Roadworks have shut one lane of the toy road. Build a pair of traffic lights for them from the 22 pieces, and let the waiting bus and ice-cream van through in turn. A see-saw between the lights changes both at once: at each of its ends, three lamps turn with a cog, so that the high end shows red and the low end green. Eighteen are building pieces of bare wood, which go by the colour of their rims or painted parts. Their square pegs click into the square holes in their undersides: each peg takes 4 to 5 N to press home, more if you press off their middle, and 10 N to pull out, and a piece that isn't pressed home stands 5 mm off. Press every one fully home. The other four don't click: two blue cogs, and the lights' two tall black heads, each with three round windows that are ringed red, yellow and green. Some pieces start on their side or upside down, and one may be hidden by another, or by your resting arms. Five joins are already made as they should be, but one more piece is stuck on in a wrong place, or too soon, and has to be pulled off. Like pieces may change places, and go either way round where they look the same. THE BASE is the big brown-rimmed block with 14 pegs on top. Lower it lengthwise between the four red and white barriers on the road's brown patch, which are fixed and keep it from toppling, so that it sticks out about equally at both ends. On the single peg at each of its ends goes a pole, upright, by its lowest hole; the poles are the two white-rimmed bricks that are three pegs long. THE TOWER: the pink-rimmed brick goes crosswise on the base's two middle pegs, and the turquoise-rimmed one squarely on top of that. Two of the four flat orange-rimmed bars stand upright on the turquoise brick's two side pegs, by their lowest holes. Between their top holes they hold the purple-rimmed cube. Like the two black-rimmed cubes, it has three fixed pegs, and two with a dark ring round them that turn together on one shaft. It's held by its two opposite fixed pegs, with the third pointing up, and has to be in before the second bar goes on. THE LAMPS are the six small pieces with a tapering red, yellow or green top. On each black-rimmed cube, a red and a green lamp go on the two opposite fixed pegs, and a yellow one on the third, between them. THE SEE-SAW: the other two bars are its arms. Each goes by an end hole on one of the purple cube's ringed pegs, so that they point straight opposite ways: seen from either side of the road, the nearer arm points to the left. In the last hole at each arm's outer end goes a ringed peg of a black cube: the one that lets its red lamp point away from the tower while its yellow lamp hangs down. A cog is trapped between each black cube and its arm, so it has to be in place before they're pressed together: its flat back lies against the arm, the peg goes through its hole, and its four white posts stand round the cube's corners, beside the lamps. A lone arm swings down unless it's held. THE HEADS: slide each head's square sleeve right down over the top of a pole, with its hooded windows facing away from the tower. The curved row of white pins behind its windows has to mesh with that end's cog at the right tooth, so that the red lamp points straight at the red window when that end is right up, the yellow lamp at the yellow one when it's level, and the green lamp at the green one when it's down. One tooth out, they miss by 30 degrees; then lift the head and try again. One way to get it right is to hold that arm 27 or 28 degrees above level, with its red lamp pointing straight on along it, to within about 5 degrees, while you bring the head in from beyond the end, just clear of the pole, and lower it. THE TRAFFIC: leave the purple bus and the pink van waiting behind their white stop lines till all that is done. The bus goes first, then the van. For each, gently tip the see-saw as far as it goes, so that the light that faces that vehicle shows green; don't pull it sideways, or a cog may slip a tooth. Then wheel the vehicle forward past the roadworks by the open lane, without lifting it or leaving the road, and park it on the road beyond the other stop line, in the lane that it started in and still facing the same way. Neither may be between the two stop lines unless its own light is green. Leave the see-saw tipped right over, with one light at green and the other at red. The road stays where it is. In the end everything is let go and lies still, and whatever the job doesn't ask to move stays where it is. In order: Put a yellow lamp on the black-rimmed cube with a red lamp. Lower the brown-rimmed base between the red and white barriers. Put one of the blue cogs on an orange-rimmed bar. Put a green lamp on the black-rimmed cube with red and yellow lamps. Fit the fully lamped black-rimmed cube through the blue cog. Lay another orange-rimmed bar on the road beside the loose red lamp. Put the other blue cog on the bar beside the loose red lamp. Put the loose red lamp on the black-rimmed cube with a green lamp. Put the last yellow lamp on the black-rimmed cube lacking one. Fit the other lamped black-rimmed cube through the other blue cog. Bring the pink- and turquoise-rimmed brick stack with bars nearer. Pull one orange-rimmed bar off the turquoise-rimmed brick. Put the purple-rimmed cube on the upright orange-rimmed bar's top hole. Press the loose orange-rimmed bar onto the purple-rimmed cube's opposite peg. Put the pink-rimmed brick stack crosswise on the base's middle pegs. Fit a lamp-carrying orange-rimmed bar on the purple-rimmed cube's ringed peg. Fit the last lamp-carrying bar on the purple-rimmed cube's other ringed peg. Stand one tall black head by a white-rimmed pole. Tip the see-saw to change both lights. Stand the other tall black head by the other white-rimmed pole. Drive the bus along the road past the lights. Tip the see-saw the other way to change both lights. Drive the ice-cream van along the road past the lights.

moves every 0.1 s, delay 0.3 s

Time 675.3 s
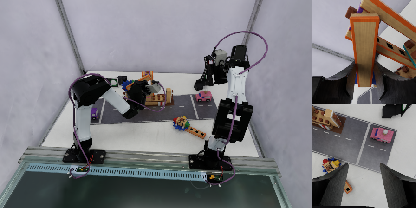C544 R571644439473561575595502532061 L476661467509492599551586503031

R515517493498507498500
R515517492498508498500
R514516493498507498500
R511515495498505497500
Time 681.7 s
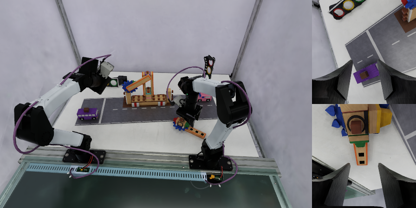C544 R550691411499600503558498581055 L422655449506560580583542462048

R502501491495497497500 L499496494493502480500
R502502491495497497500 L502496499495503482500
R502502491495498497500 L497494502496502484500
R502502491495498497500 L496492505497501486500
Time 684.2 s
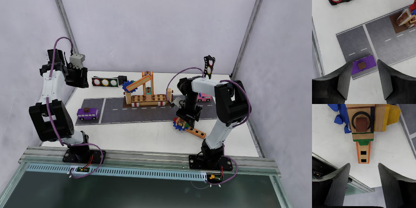C544 R550691409501600499557500582055 L406649447523562575595502469048

L502501502
L502501502
L501501502
L502501502
L501501502
L501500502
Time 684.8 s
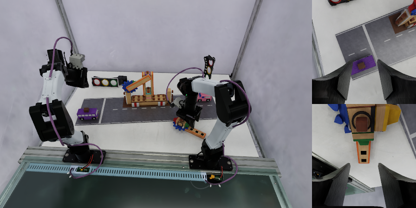C544 R550691409501600499557500582055 L406649447524562575595502469048

hold
hold
hold
hold
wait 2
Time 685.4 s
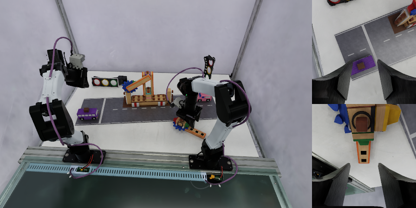C544 R550691409501600499557500582055 L406649447524562575595501468048

hold
hold
hold
hold
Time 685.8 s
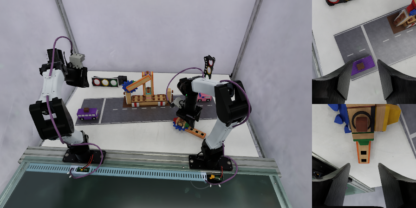C544 R550691409501600499557500582055 L407649448525562574595500468048

R500503500
R500507499
R500516498500499499500
R500523498
R499520500
R498520504
R498519505
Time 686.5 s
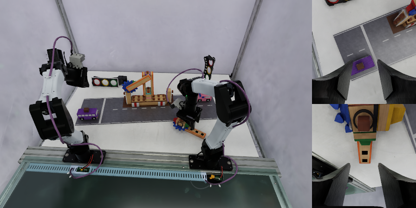C544 R551693407502600497556501583055 L407649447526562574594500467048

R498521504
R499516503
R498514504
R498513504
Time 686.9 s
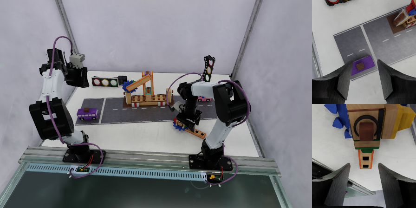C544 R551697407502600498556501583055 L407649447526562574594500467048

R499515503
R499515502
R499514502
R499513502
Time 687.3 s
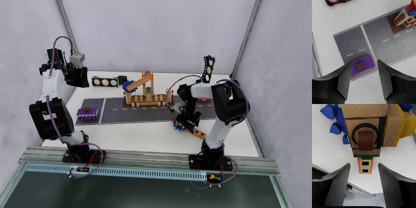C544 R551700407502600498556500583055 L407649447526562574594500467048

R499511502
R499509501
R499507501
R500506501
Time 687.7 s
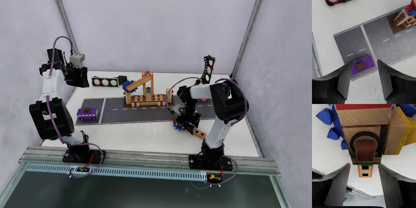C544 R551703407502600498556500583055 L407649447526562574594500467048

R500506500
R500506500
R500506500
R500506500
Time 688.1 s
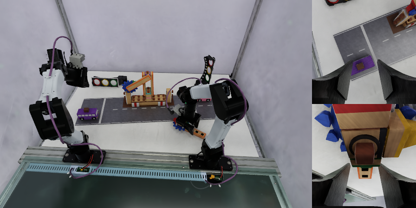C544 R551703407501600499556500583055 L407649447526562574594500467048

R500506500
R500505500
R500503501
hold
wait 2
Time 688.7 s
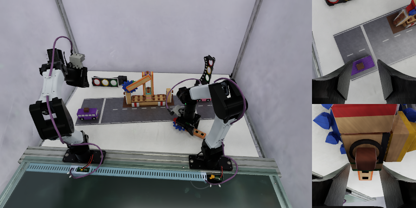C544 R551705407502600498556501583055 L407649447526562574594500467048

hold
hold
R500500500500500500460
R500500500500500500460
R500500500500500500460
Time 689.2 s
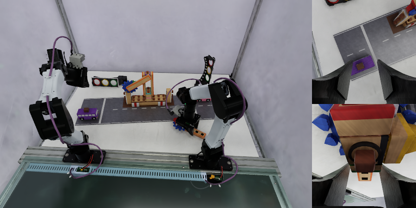C544 R551705408502600499556500583055 L407649447526562574594500467048

R500500499500500500471
R500500499500500500471
R500500499500500500471
hold
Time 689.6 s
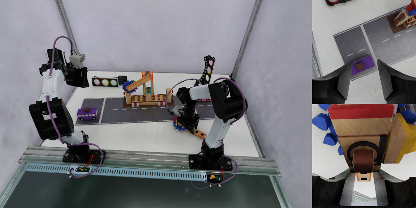C544 R551705408502600499556500583031 L407649447526562574594500467048

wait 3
R500496499 L504498503500502501540
R500491499 L508496507499505501540
R499481501 L518492514499512500529
R498472503501502501490 L528490520499519500500
R494467511504506502490 L538489522499525500500
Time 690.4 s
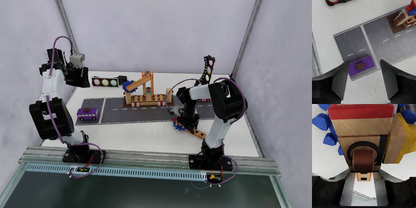C544 R551705408502600499556500583031 L407648448526562574594500467072

R489466522509511504490 L545489521500528499500
R490473520509511504490 L537493512500522499500
R489479522510514505490 L539494510500522498500
R487481526511518506490 L541494510499523497500
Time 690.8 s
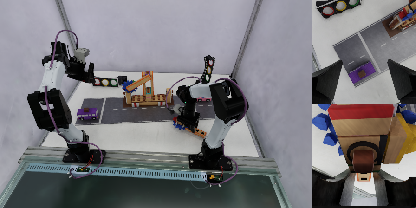C544 R551701408503600499556500583031 L412645456535563569589501454087

R487482527511516505490 L537494509499521497500
R485480533514518507490 L541496509499522497500
R484480537515520508490 L544498507499523497500
R485482534514518507490 L541496505499521497500
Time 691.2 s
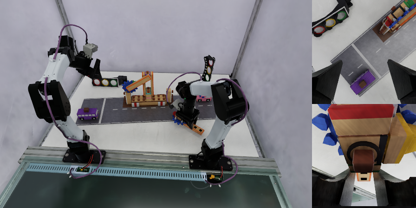C544 R549698411501600503563497577031 L420643461546562563579502439087

R484480539515519508490 L545497506499522496500
R484479541515520509490 L545499503499523496500
R485481538514518509490 L542499501499521496500
R484479540514519509490 L546501500499522495500
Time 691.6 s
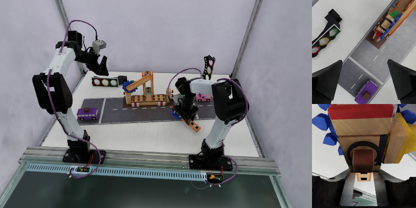C544 R545695417498599512575494566031 L432641467559561552565502424087

R484479542515520510490 L548502499499523495500
R486478540514519510490 L545500498499521495500
R486477543515520511490 L549501497499522495500
R485475544515520511490 L550503495498522494500
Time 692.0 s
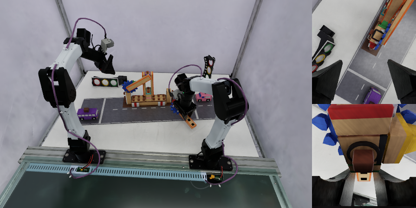C544 R542693422495598520584493554031 L442641471569560541550502414087

R487475543515519511490 L547502494498521494500
R487473546516520512490 L550504491498522494500
R487471547516522513490 L551506489498522494500
R489472544515519512490 L543504488498519494500
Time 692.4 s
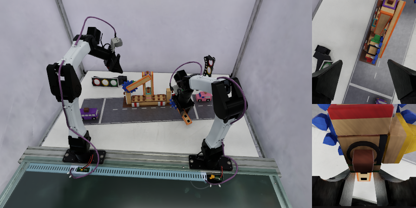C544 R539691428492596527590495543031 L453641473576558531536502407087

R488468548516521514490 L542505487497517494500
R487466551517522515490 L538506486497516495500
R486461555518524517490 L537507487497513495500
R485458559519525519490 L537509486497511496500
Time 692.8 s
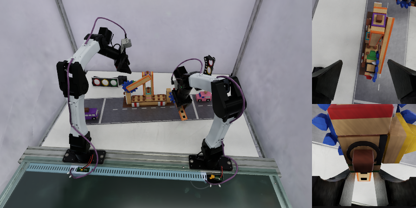C544 R535687435490593536596500528031 L468643475582555516517503401087

R486455559520525520490 L529509486496507497500
R487454559520525521490 L523507489497505497500
R488452559520525521490 L516507491496503497500
R488449560520524522490 L511509490494502498500
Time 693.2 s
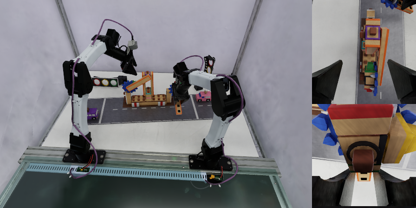C544 R531682444487588546599510511031 L476645474584553508507503400087

R490447560520523522490 L509510489493502498500
R491446558521523523490 L509509488493502499500
R493446556521521522490 L509509487493502499500
R494446555521520521490 L508509487493503499500
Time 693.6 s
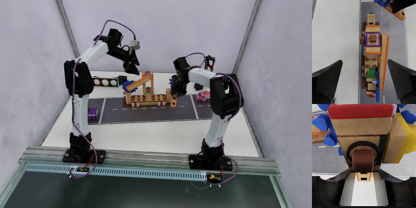C544 R527676454484581557597524493031 L479644474585552508506506400087

R494445557522519521490 L509509487493503499500
R494444560523519521490 L508509487493503499500
R494443560525519521490 L508509487493503499500
R497448550523515517490 L508509487493503499500
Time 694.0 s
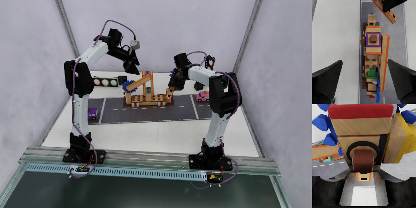C544 R524671462483574565591537482031 L479644474585551508506506400087

R497445550524515517490 L508509487493503499500
R495443549526514517490 L508509487493503499500
R492442550527514518490 L508509488493502499500
R490443547528513517490 L505509490494502499500
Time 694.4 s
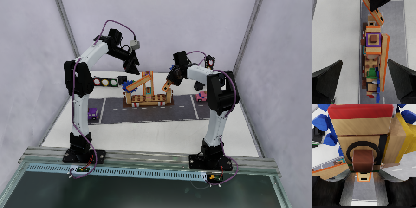C544 R521666473483563576581552474031 L479644474585551508506506400087

R487442542528511516490 L502506493495501500500
R483443534528509515490 L500502496
R482446528528508514490 L500501497
R483450522527508513490 L500500498
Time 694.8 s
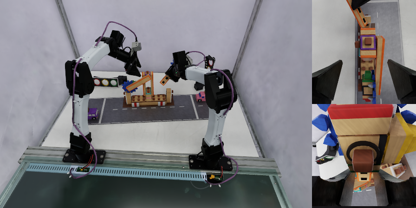C544 R520661482486551585573563473031 L481646472586551504504502400087

R484456518525508512490 L500499498
R486461513523507512490 L500498498
R487462510522507511490 L500498498
R488463507521507511490 L500498498
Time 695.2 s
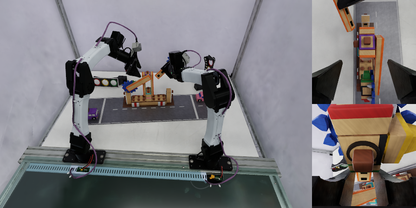C544 R514654488487535593566572482031 L481647472586552503504500400087

R488463505521507511490 L500498498
R487467502520506511490 L500498499
R488470499519506511490 L500498498
R493470501516506510490 L500498499
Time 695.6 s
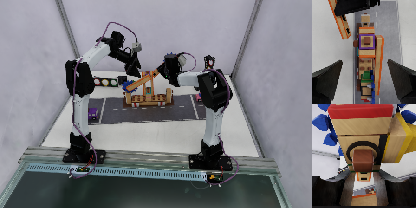C544 R509653488488525596563576488031 L481647472586552503504500400087

R495471501515505510490 L500498499
R497471502514505510490 L500498499
R498474501513505509490 L500498499
R496477500511504509490 L500498499
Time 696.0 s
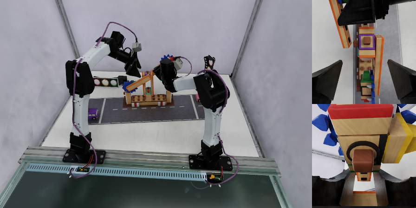C544 R503653486490515598561579494031 L481647471586552503504500400087

R497477501510503508490 L500498499
R498477501510503508490 L500497499
R497479500510503508490 L500498500
R497480500509503508490 L500497500
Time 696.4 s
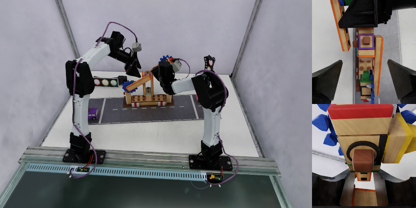C544 R501652485492511599559581496031 L481647471586552503504500400087

R498480502508502507490 L500497500
R500481503507502506490 L500497501
R501481504507502506490 L500497501
R501481504507502506490 L500497501
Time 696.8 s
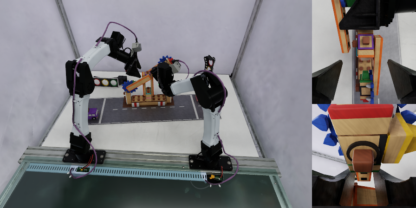C544 R500652484493508599557582497031 L481647471586552503503499400087

R501481503507501506490 L501497501
R501481503507501506490 L501497501
R501481503506501506490 L501497501
R501481503506501506490 L501497501
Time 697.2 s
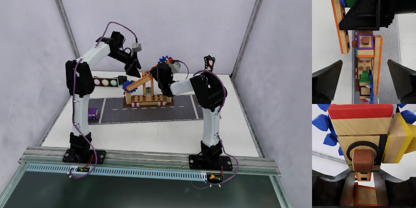C544 R500652484494507600557582498031 L481647471586552502503499400087

R501481503506501505490 L500497501
R501481503506501505490 L500497501
R501481503506501505490 L500497501
R501481503506501505490 L500497501
R501481503506501506490 L500497501
R501481503506501506490 L501497501
R501481503506501505490 L500497501
R501481503506501505490 L500497501
R501481503506501505490 L500497501
R501481503506501505490 L501497501
R501481503506501505490 L501497501
R501481503506501505490 L500498501
R501481503506501505490
R501481503506501505490
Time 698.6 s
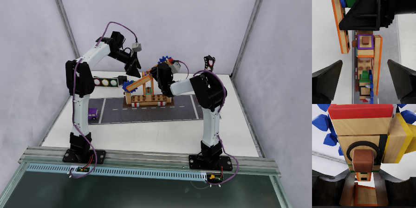C544 R500652484494507600556582498031 L481647471586552503504499400087

R501481503506501505490
R501483503505501505490
R501487503504501504490
R501489502503501503490
R501488503503501503490
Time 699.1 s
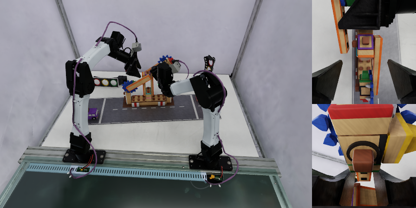C544 R500650484494504600555583500031 L481647471586552503504499400087

R501487503504500503490
R501485503504500504490
R501483504504500504490
R501486503504500504490
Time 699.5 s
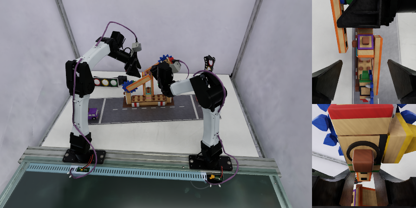C544 R500649484495503600554584500031 L481647471586552503504499400087

R501486503503500503490
R501490503502500502490
R500494502
R500497501500500500490
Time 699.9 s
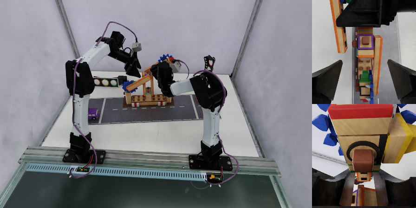C544 R500648484495502600553585501031 L481647471586552503504499400087

R500497502
R500497502
R500497502
R500497502
R500497502
R500497502
R500497502
R500497502
R500496501
R500496501
R500496501
R500496501
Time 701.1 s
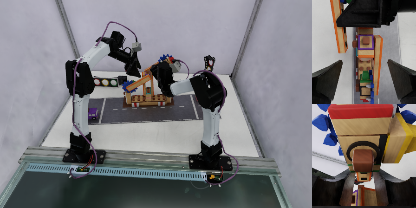C544 R500648484495502600553585501031 L481647471586551503504499400087

R500496501
R500496501
R500496501
R501497501
R500497501
R500498501
R500498500
R501498501
R501498501
R501498501
R500498500
R500498500
R500498500
R500497498
R500497496
R500497494
R501497492500501500490
R501497490
R501497488499501500490
R501496488
R502496489
R503495490
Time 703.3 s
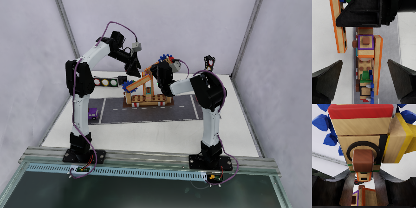C544 R500648484495502600553585501031 L481647471586551503504499400087

R503496491
R503496491
R502496491
R502496491
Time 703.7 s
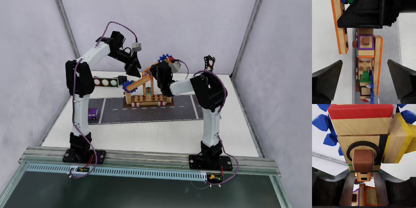C544 R499647484495503600553585500031 L481647471586551503504499400087

R502496491
R502496491
R502496491
R502497492
R502499495
R501503498
R501504500
R500505500
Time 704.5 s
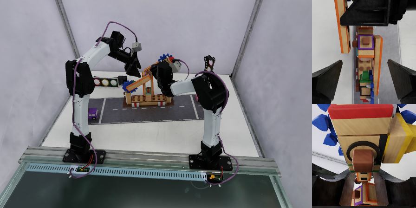C544 R500646482495502600553585501031 L481647471586551503504499400087

R500504500
R500504500
R500504500
R500504500
R500504500
R500503500
R500503500
R500503500
R500502500
R499502500
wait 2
R499501500
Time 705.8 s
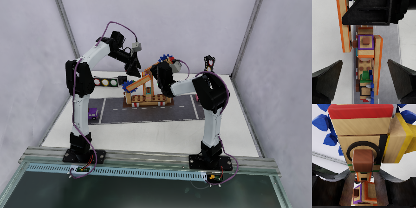C544 R500646481496502600553585500031 L481647471586551503504499400087

R499500499
R499501498
R499501497
R500501496
R500500495
R501499496
R500499497
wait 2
